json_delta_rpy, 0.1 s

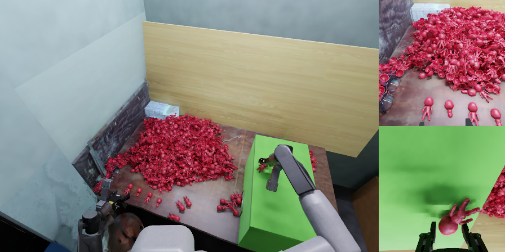R 506 -477 360, 45 -11 -88, 32 95 5, 42. L 463 320 177, 77 -22 -60, -27 -96 1, 70. Camera -57 -41 1235, 70 -3 -71, -5 -100 0

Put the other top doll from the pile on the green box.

{"right": {"position": {"x": -3.0, "y": 1.9, "z": 8.9}, "rotation": {"roll": -0.1, "pitch": 0.0, "yaw": -0.1}, "grip": 0.61}}
